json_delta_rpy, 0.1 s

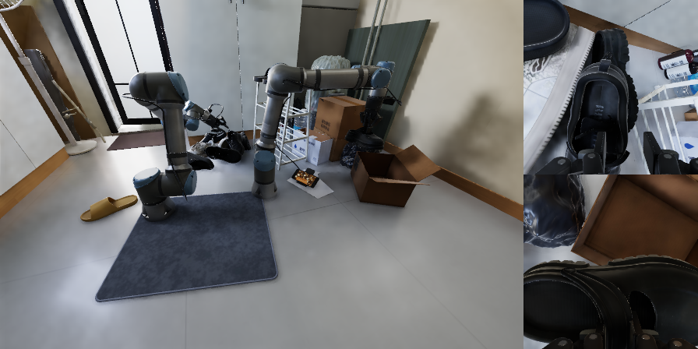R -49 -849 333, -6 3 -100, -100 2 6, 22. L 574 -158 201, 24 -74 -63, -15 -67 72, 38. Camera -847 3 700, 80 -25 -54, -30 -95 0

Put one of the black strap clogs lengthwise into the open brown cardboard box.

{"right": {"position": {"x": -19.3, "y": -7.6, "z": -12.4}, "rotation": {"roll": -0.7, "pitch": -0.6, "yaw": -4.8}, "grip": 0.00}, "left": {"grip": 0.43}}
